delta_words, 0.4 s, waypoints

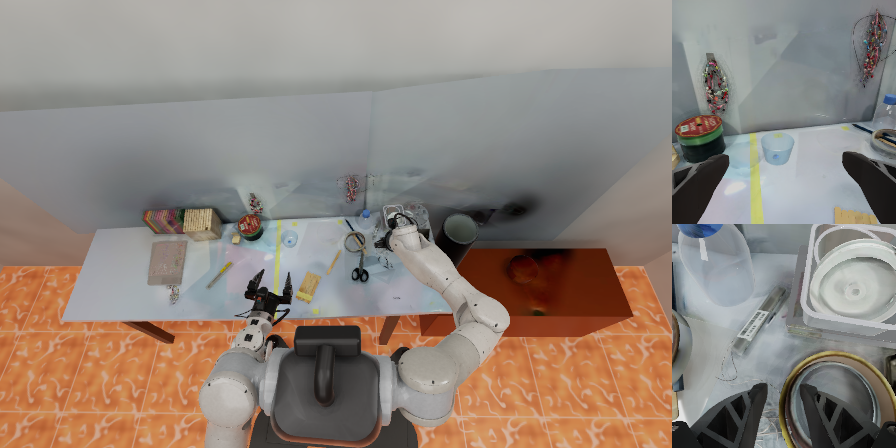R 170 1217 624, -13 86 49, 97 0 25, 26. L -227 1098 443, 16 24 96, 99 -2 -16, 82. Camera 1263, -2 87 50, 100 2 0

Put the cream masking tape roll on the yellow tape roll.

R left 147 up 7 away 7 tipaway 3 cw 5 tipright 5 open 1
